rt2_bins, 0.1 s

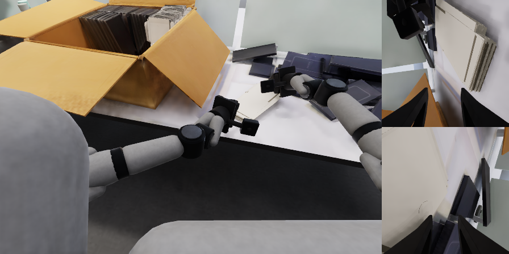R 721 -258 46, 79 25 -55, 53 17 83, 28. L 545 -71 70, 78 -55 -31, -25 18 -95, 36. Base. Camera 65 61 471, 70 1 -72, 0 -100 -1

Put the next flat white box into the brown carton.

0 128 128 128 128 128 128 173 129 127 124 128 128 129 150 128 128 128
